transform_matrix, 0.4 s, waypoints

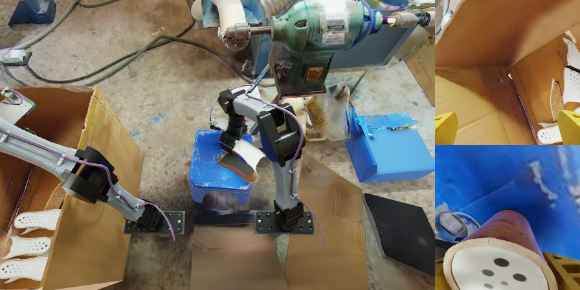R 306 -52 238, -16 7 -99, 83 -54 -17, 59. L 187 564 563, 59 29 -76, -35 -75 -56, 74. Camera -182 5 1137, 47 0 -88, 0 -100 0
right matrix: 0.540 0.826 -0.158 0.306 0.841 -0.537 0.067 -0.052 -0.029 -0.169 -0.985 0.238; gripper: 0.059
left matrix: 0.730 -0.351 0.586 0.187 -0.592 -0.753 0.286 0.564 0.341 -0.556 -0.758 0.563; gripper: 0.074

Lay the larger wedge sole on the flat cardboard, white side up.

right matrix: 0.534 0.834 -0.138 0.312 0.845 -0.529 0.076 -0.054 -0.009 -0.158 -0.987 0.285; gripper: 0.019
left gripper: 0.075
